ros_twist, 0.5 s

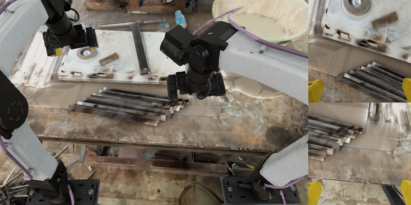R 232 -107 178, 28 -3 -96, 4 -100 4, 94. L 395 255 217, 37 9 -92, 23 -97 0, 94. Camera -139 -13 687, 56 3 -83, -1 -100 -5

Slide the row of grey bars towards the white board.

right_twist: {linear: {x: -0.036, y: 0.240, z: -0.150}, angular: {x: -0.03, y: 0.21, z: -0.06}}
right_gripper: {position: 0.094}
left_twist: {linear: {x: 0.120, y: -0.058, z: -0.112}, angular: {x: -0.02, y: 0.06, z: 0.34}}
left_gripper: {position: 0.094}
